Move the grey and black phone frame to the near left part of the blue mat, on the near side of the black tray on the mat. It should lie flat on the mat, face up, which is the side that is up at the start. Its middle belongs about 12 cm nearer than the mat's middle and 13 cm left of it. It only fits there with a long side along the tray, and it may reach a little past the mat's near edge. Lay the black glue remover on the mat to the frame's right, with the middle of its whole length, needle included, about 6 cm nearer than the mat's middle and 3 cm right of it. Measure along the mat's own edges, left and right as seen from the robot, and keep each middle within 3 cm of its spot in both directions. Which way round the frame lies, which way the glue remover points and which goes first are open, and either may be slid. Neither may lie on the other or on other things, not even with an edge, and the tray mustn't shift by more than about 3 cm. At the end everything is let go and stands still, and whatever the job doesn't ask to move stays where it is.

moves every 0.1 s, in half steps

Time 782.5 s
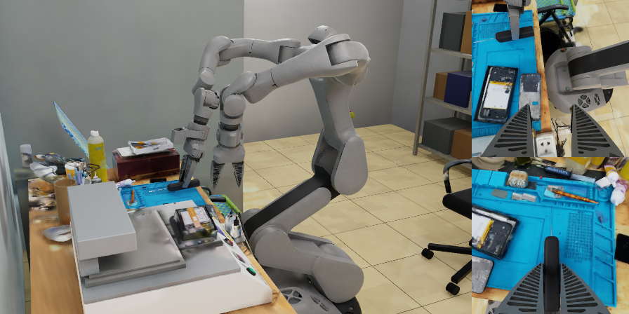C519 R450688702473595486456500590029e484583793 L492667652493595530597500523076e570541615

R510496450
R514502456499502502500
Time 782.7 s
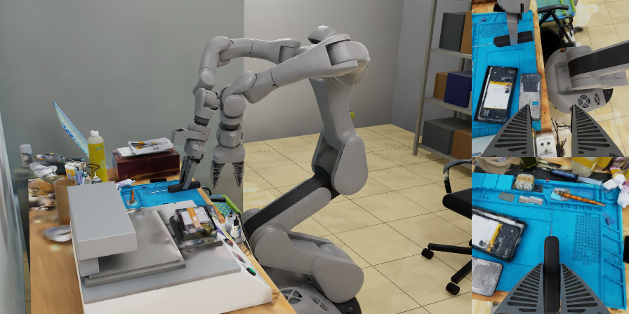C519 R451688697472595486456501590029e484582789 L492667652493595530597500523076e570541615

R511504470e495474462
R508508477502504501500e496466464
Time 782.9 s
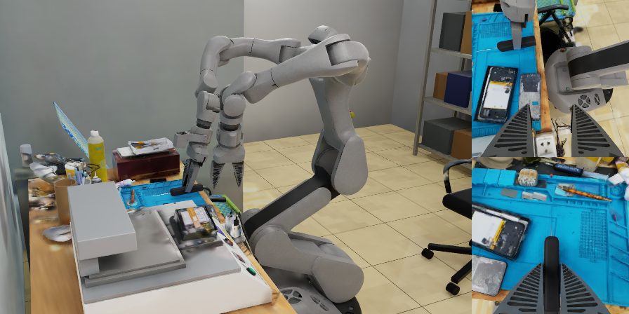C519 R453690695473595487457500590029e484581786 L492667652493595530597500523076e570541615

R496500475
R499506478
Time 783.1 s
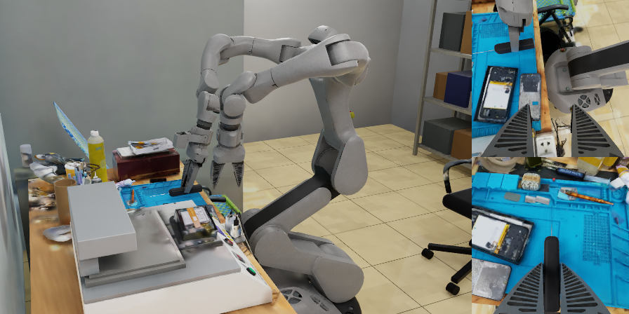C519 R453689693471595487458500591029e483579783 L492667652493595530597500523076e570541615

R503510491
R503514497e499478485
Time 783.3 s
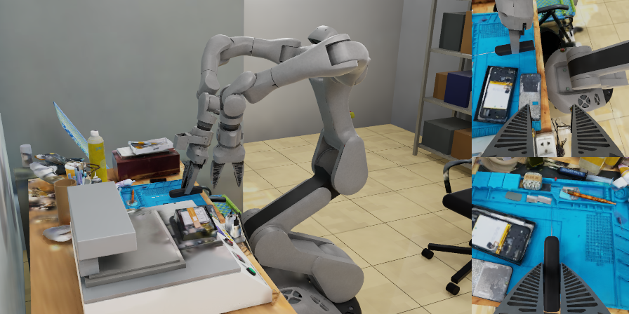C519 R454691692472595487458500591029e483579782 L492667652493595530597500523076e570541615

R500514500e499472485
R490500492
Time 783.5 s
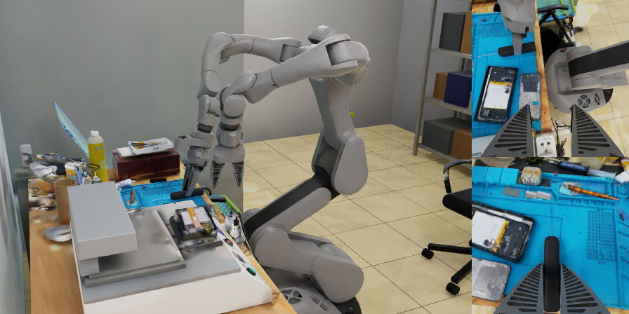C519 R454692692472595487458500591029e483577780 L492667652493595530597500523076e570541615

R493504495
R497510501
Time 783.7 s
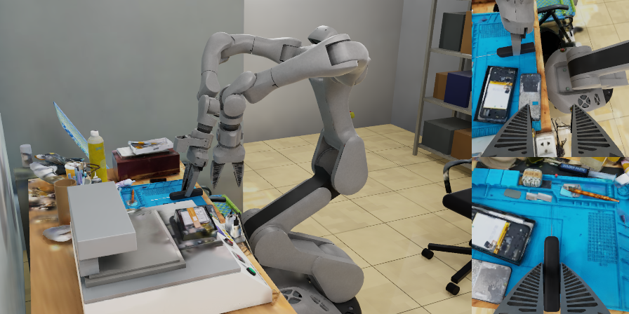C519 R453692692472595487458500591029e483576780 L492667652493595530597500523076e570541615

R499512502e500490494
R497508501e500490494
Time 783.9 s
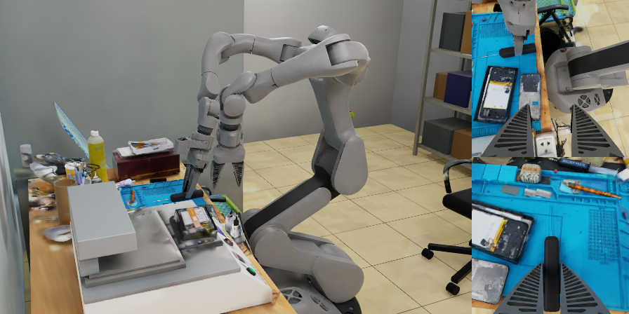C519 R454694692472595487458500591029e483576779 L492667652493595530597500523076e570541615

R495496496
R496498499
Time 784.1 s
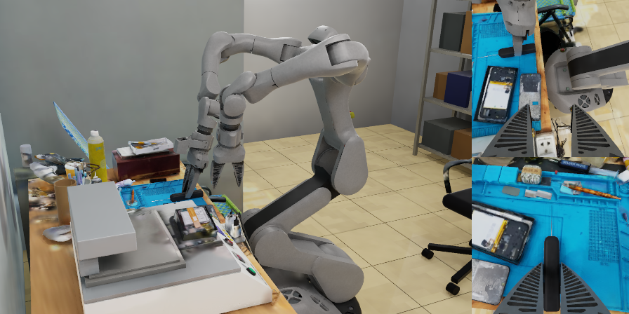C519 R453694692472595487458500591029e483575779 L492667652493595530597500523076e570541615

hold
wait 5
R498500499500502500523
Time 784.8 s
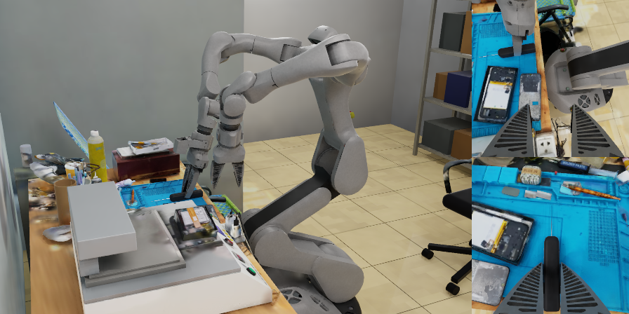C519 R453694692471595487458500591033e483575779 L492667652493595530597500523076e570541615

R498500499500502500523
R502500501500500500514
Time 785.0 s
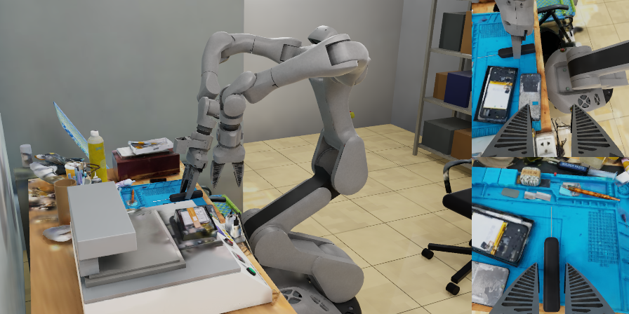C519 R453694692471595487459500591048e483575779 L492667652493595530597500523076e570541615

hold
hold
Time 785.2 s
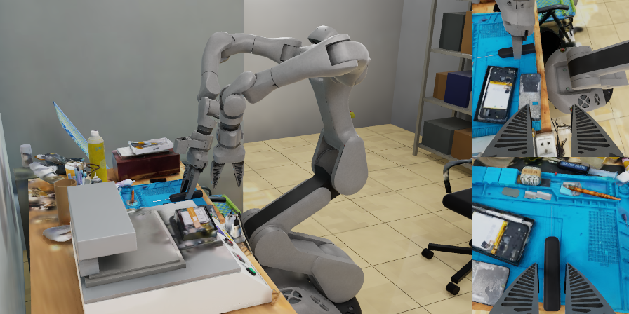C519 R453694692471595487458500591050e483575779 L492667652493595530597500523076e570541615

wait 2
R500482500
R500464500
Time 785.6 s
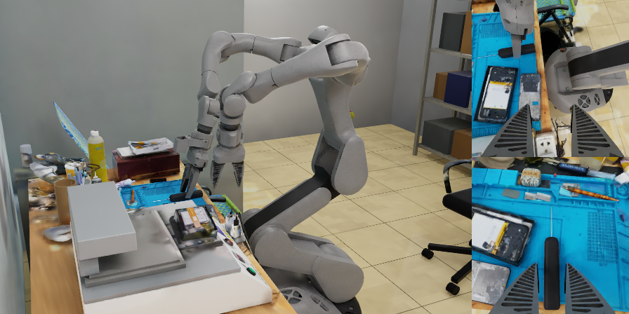C519 R453692692471595487459500591050e483574779 L492667652493595530597500523076e570541615

R501436503
R502418505
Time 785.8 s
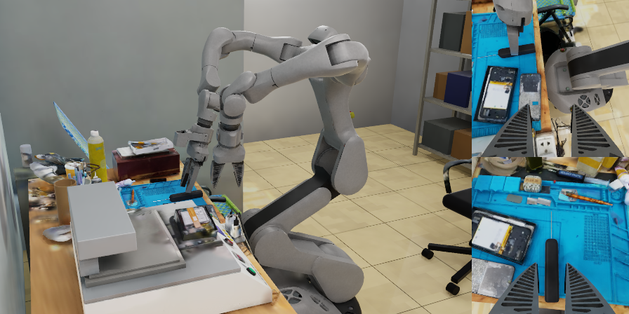C519 R453687692471595487459500591050e483572780 L492667652493595530597500523076e570541615

R507412515
R513416528
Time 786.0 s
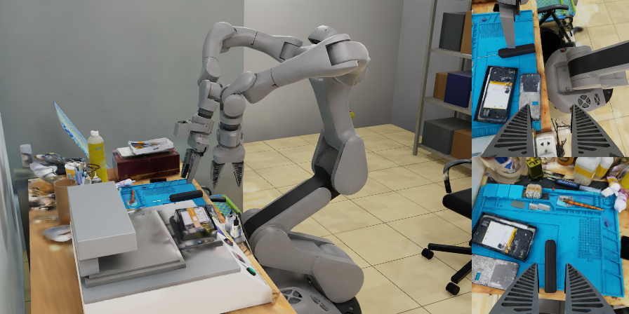C519 R455677694471595487459500591050e484566784 L492667652493595530597500523076e570541615

R519436537
R520454539
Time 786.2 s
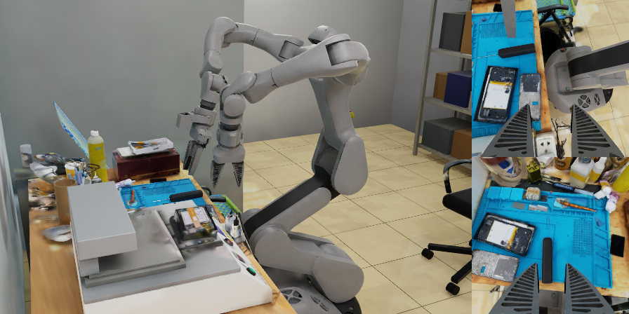C519 R456672696471595487458500591050e485562787 L492667652493595530597500523076e570541615

R512478526e509466522
R500494511e506476506
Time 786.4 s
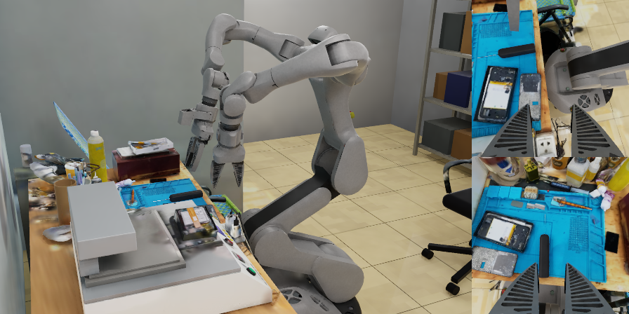C519 R457669700471595487459500591050e486559790 L492667652493595530597500523076e570541615

R498496499
hold
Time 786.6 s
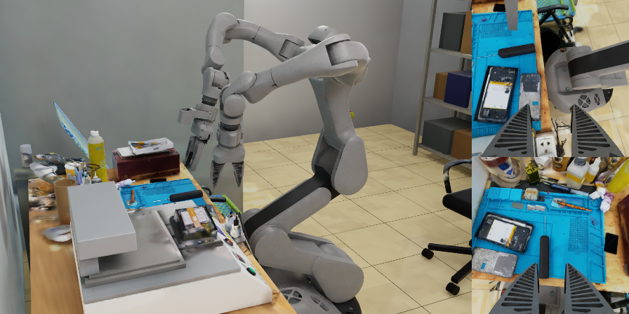C519 R457669700471595487458499591050e486558790 L492667652493595530597500523076e570541615

hold
R504502501
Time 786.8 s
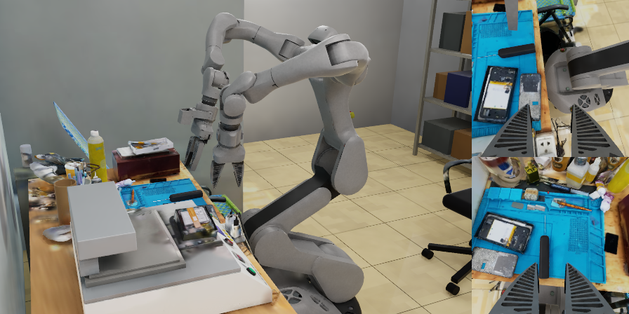C519 R457669700471595487458500591050e486558790 L492667652493595530597500523076e570541615

hold
hold
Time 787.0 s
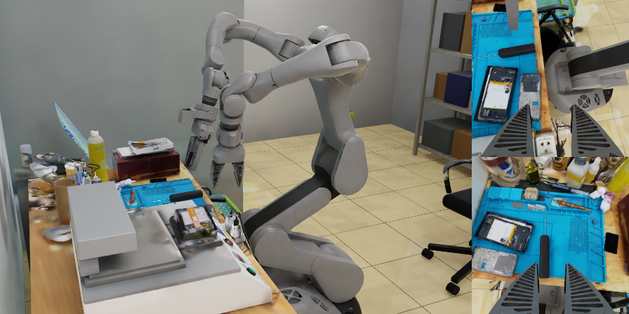C519 R457669700471595487458500591050e486558790 L492667652493595530597500523076e570541615

hold
hold
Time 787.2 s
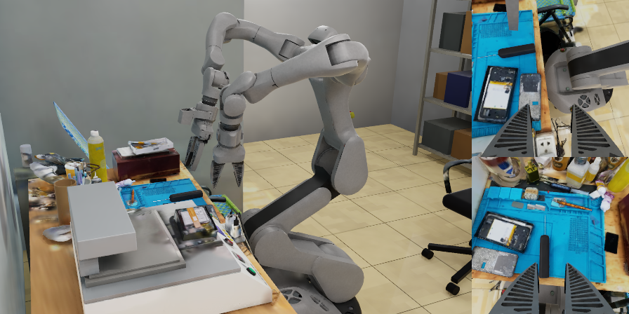C519 R457669700471595487458500591050e486558790 L492667652493595530597500523076e570541615

hold
hold
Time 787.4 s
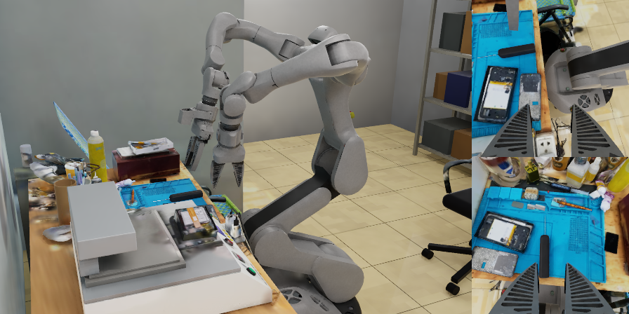C519 R457669700471595487458500591050e486558790 L492667652493595530597500523076e570541615

hold
hold
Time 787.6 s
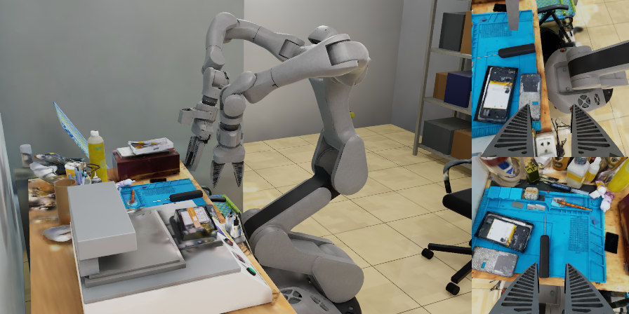C519 R457669700471595487458500591050e486558790 L492667652493595530597500523076e570541615

hold
hold
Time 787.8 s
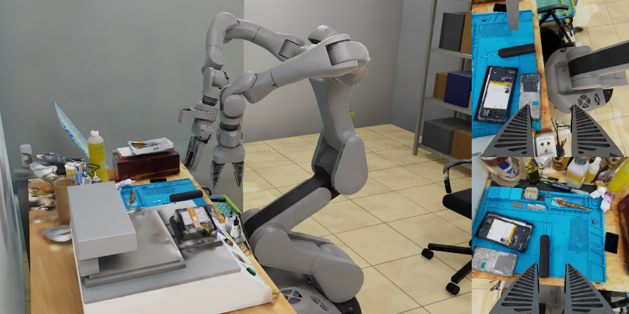C519 R457669700471595487458500591050e486558790 L492667652493595530597500523076e570541615

hold
hold
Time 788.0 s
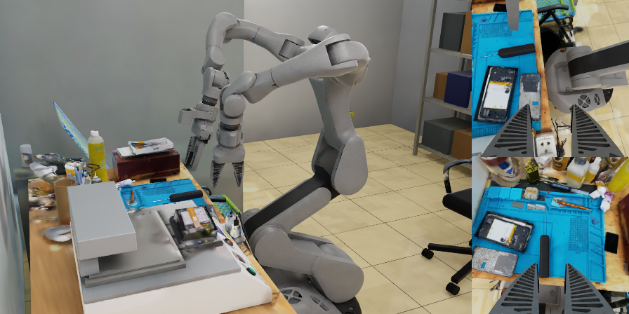C519 R457669700471595487458500591050e486558790 L492667652493595530597500523076e570541615

done
